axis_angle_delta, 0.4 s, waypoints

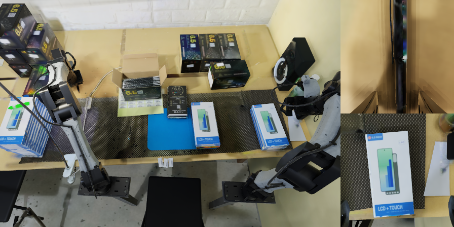R 287 -446 222, 39 5 -92, 10 -100 -1, 98. L 507 547 13, 28 15 -95, 43 -90 -2, 40. Camera -125 24 917, 47 1 -88, 4 -100 0

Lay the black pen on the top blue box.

right rotation: 0.41 -0.75 0.52 0.1; gripper: 9.8
left position: 1.0 0.2 -0.1; rotation: -0.09 -0.96 -0.28 2.1; gripper: 3.9
